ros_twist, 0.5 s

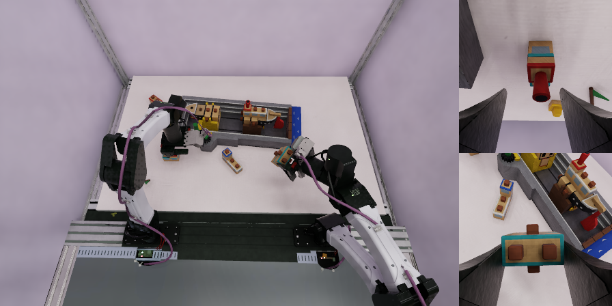R 216 -157 212, 63 72 -28, 78 -58 25, 63. L 324 267 72, 2 -1 -100, -100 0 -2, 65. Camera -168 6 935, 48 2 -88, 2 -100 -2

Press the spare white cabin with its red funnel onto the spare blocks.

right_twist: {linear: {x: 0.002, y: -0.001, z: 0.000}, angular: {x: 0.00, y: 0.00, z: 0.00}}
right_gripper: {position: 0.022}
left_twist: {linear: {x: 0.001, y: 0.000, z: -0.003}, angular: {x: 0.00, y: -0.01, z: 0.00}}
left_gripper: {position: 0.064}
